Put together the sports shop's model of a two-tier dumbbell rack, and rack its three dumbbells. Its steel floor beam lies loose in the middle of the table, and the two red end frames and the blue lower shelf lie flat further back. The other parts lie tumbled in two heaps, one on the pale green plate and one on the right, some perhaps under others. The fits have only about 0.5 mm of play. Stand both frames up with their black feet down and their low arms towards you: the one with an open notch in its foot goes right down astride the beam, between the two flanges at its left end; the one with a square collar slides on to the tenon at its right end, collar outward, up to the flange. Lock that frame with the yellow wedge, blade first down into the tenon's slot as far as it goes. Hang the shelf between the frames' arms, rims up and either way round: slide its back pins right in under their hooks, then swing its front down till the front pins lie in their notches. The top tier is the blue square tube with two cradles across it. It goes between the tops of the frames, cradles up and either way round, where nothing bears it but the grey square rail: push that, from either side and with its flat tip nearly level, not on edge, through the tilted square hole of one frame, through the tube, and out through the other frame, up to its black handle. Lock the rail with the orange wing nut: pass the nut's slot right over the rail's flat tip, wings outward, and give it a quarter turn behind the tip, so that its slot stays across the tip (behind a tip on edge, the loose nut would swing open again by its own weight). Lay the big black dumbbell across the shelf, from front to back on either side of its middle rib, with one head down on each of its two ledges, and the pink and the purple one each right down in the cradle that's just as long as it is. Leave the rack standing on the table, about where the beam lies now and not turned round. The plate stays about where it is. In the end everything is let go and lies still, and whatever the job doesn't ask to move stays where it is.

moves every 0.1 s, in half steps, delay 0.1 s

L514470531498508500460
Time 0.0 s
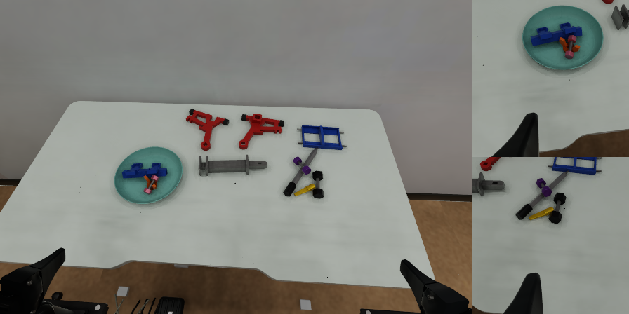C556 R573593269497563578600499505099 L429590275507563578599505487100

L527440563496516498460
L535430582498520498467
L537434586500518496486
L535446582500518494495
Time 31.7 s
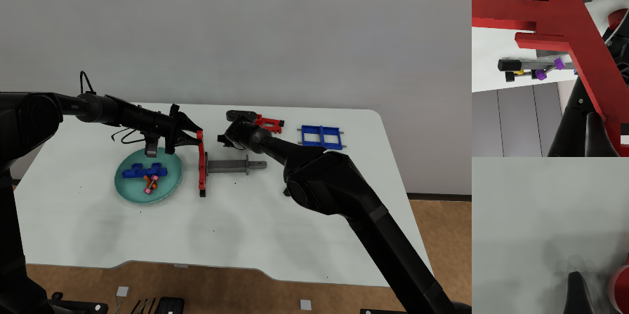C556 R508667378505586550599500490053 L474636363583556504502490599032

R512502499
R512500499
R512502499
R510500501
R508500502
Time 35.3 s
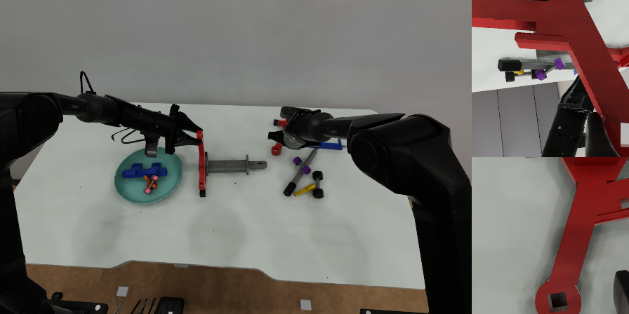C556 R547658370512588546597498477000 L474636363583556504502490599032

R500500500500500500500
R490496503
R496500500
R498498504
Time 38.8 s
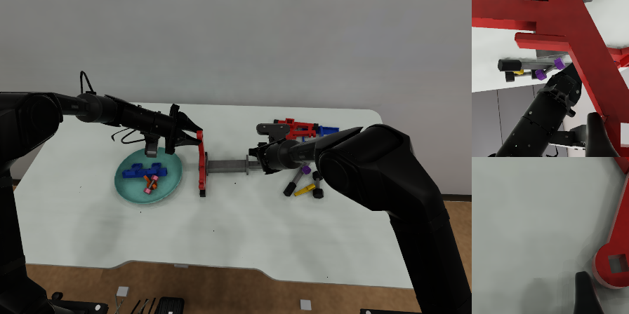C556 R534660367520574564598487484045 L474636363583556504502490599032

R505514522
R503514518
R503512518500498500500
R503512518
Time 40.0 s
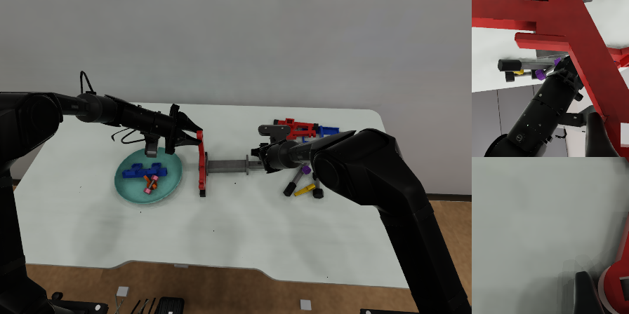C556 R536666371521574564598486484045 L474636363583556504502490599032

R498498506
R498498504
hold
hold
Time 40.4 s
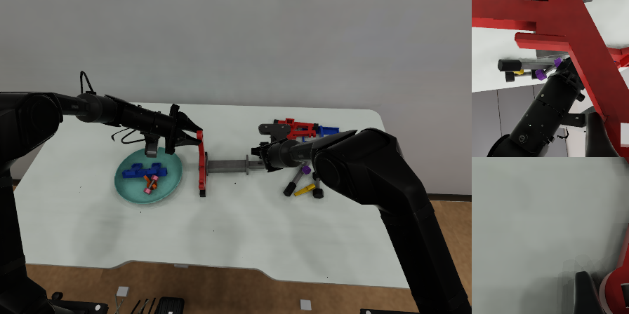C556 R536666371520574564598487485045 L474636363583556504502490599032

hold
hold
R502500500498502500460
R500500500498502500460
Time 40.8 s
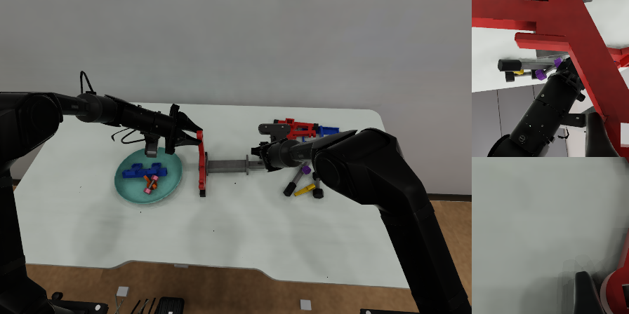C556 R536666372520574564598487486039 L474636363583556504502490599032

R502500500500502500469
R502500498500502500469
R502502498500502500469
hold
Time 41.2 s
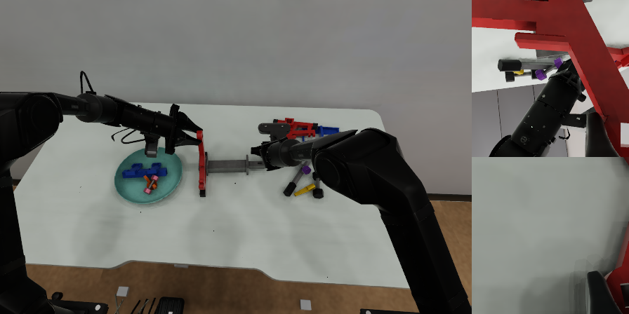C556 R536665372520574564598487485032 L474636363583556504502490599032

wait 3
R502472496498502502490
R504442492496504504490
R509416475489512515490
R512392469485520525490
R514392465482526531490
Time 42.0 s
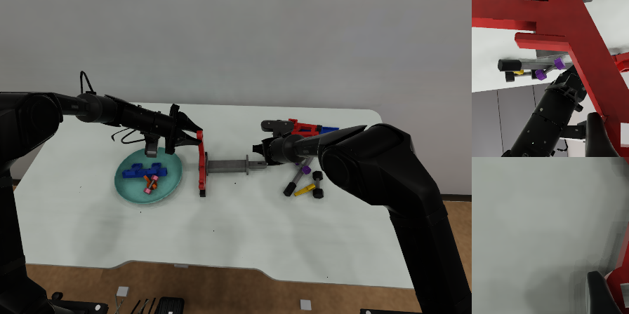C556 R537660368520578559598490480032 L474636363583556504502490599032

R516402465480528533490
R510412467480526535490
R504416470480524537490
R498420472480522537490
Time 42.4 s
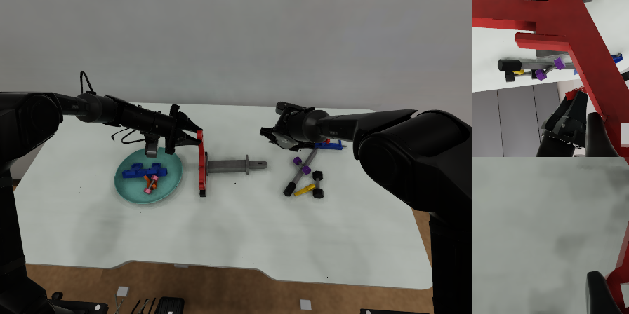C556 R539646362514588546593504464032 L474636363583556504502490599032

R495422474480520539490
R491426478482520539490
R491426482484520541490
R489430489484522541490
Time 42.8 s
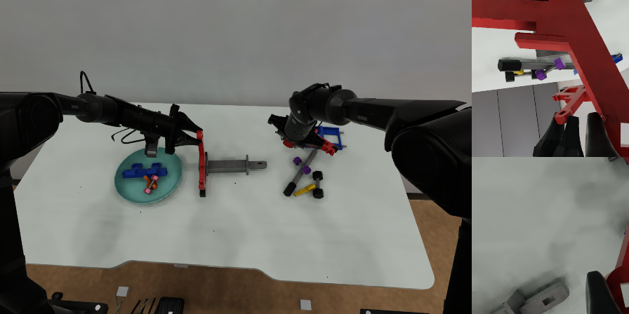C556 R539638355502595530584515448032 L474636363583556504502490599032

R487432491484522541490
R488434495484522539490
R488438497486522539490
R488446499484522539490
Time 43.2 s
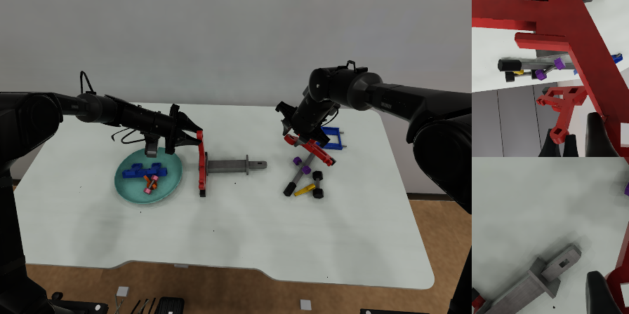C556 R537631351486597518571523434032 L474636363583556504502490599032

R488454501484522539490
R486458505484524541490
R486464507482524539490
R486470509482524539490
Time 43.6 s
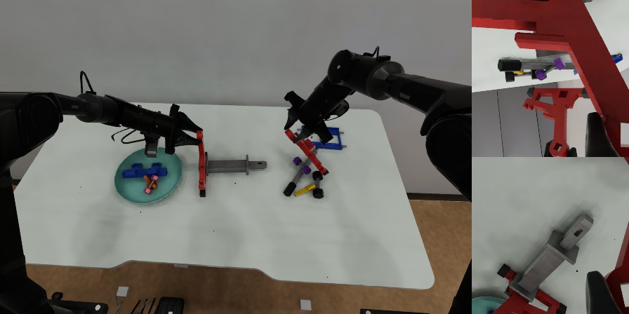C556 R535626350468594511555528421032 L474636363583556504502490599032

R485476511480526539490
R485480513480528539490
R485482517480528539490
R483486521480528539490
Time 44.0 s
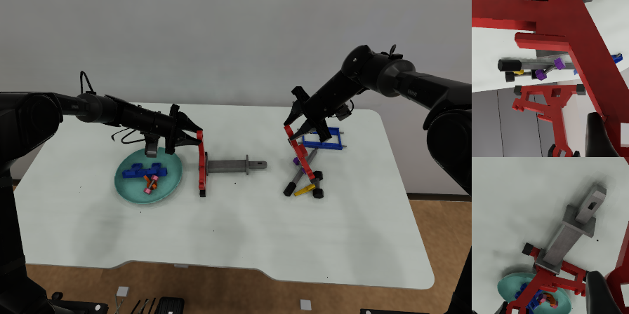C556 R533624350451587505537526411032 L474636363583556504502490599032

R483490525480528539490
R483494527480528539490
R484496529480528541490
R484504531482526537490
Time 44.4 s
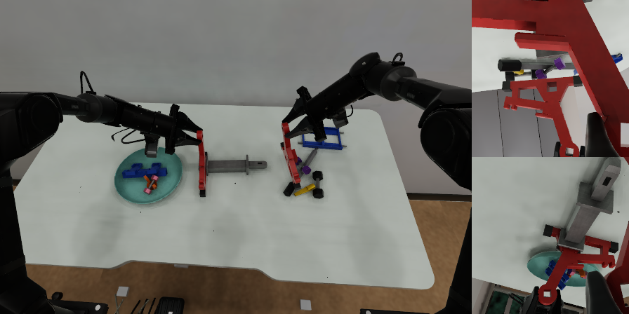C556 R530624353435576503518519404032 L474636363583556504502490599032

R486506529486522531490
R485506527489518525490
R489500521493512518490
R493498516499508512490
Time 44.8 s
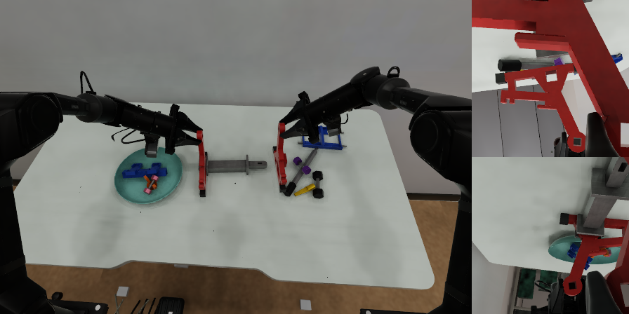C556 R528628356425567504505511401032 L474636363583556504502490599032

R497498512500504506490
R497500510
R499502510
R499504510506502502490
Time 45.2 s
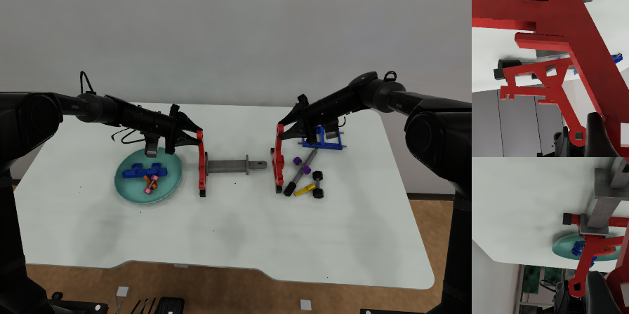C556 R527630357424565504503509400032 L474636363583556504502490599032

R499500510506502502490
R497494512506502502490
R497492510504504504490
R496490508504504504490
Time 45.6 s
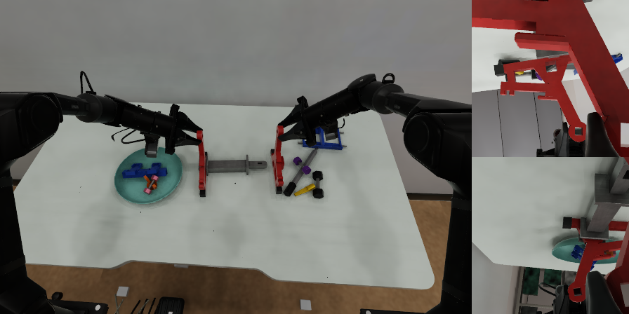C556 R528632357424565504503510401032 L474636363583556504502490599032

R496490508504502502490
R498490508
R498490506
R498492506
R498492506
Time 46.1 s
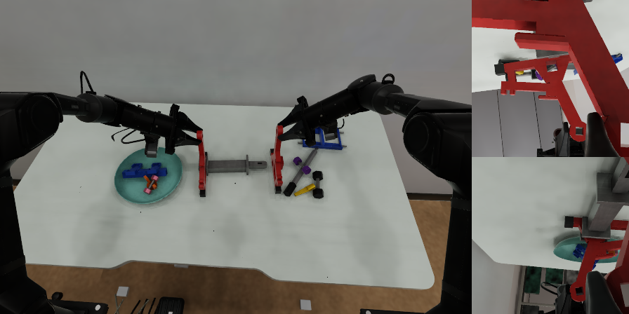C556 R527631358424565505502510401032 L474636363583556504502490599032

R498492504
R500494502
R500496502
R500496502
R500496502
hold
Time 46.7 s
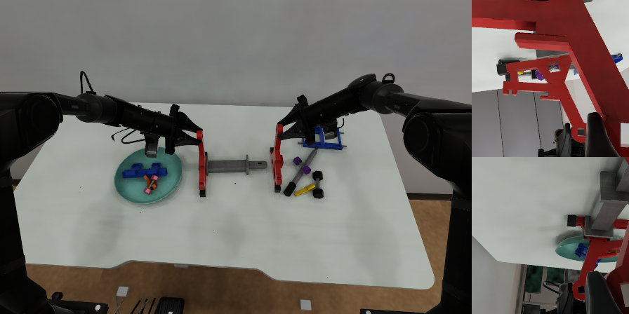C556 R527631358424564506502511401032 L474636363583556504502490599032

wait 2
R496506498502500502490
R492514498
R494514498
R492518496
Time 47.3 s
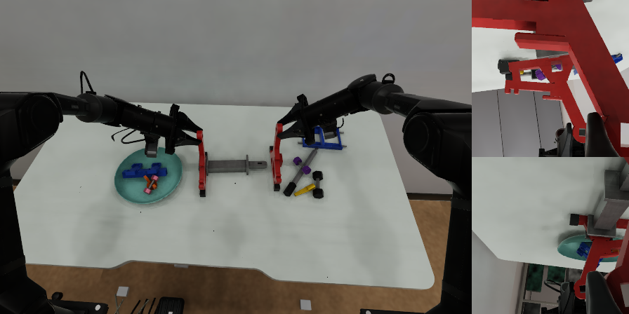C556 R527631359423564507502513401032 L474636363583556504502490599032

R492524494
R492528492498498500490
R487530491
R483530489
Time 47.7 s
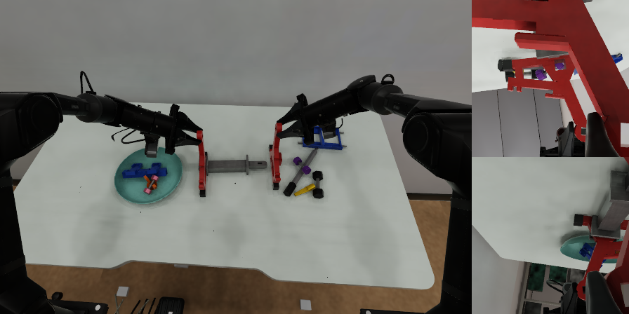C556 R527632360423564508501515401032 L474636363583556504502490599032

R485526489
R489522489
R493520490
R495520490
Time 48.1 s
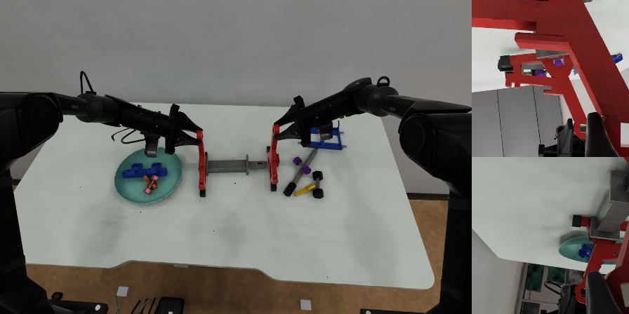C556 R525633359423563508502515401032 L474636363583556504502490599032

R498518492
R498518492
R498516492
R498512494
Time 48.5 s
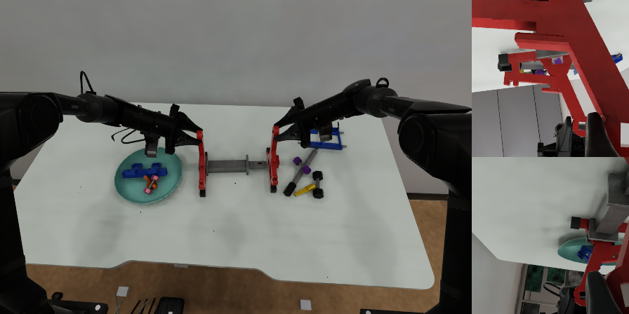C556 R525634359423564507502514401032 L474636363583556504502490599032

R498506498
hold
hold
hold
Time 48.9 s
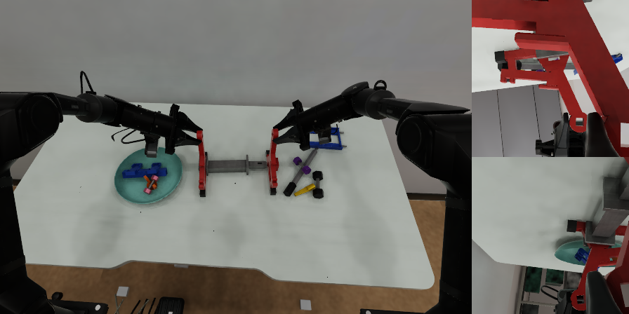C556 R525635358423564506502513401032 L474636363583556504502490599032

hold
R498496504
R494494504500502502490
R492494506
R490494505
R492496504
R492498504
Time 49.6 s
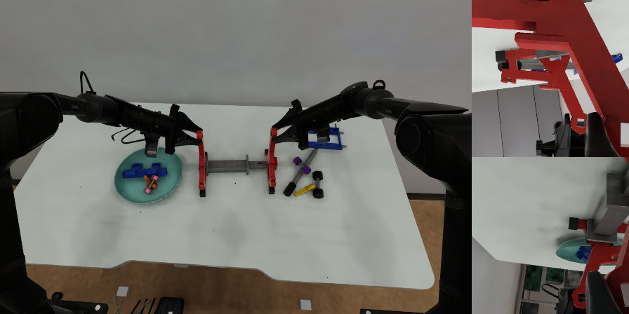C556 R524635358423563507502513401032 L474636363583556504502490599032

R488498505
R484496503
R478496501
R476496499
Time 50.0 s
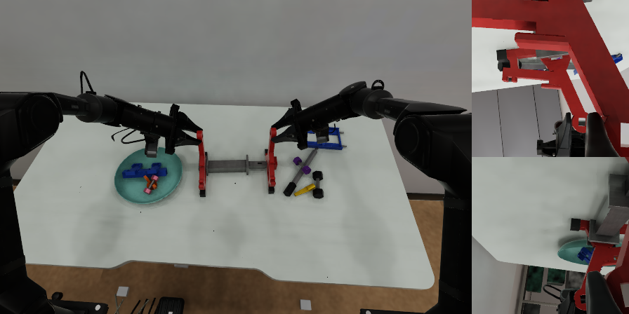C556 R523635359423564507501513401032 L474636363583556504502490599032

R474496499
R470494500
R468494498
R466494498
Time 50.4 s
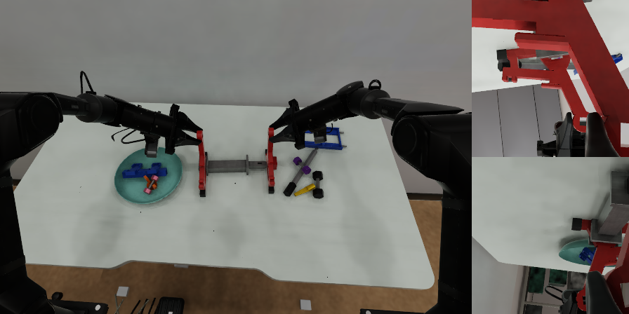C556 R522635359423564508501513401032 L474636363583556504502490599032

R466494498
R464494496
R466494496
R466494496
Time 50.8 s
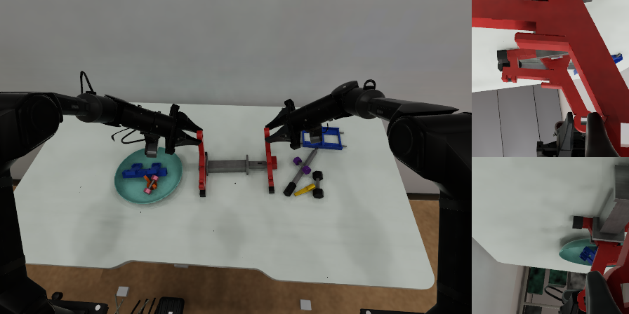C556 R519635359424564508501513401032 L474636363583556504502490599032

R468494496
R468494496
R468492496
R466492496
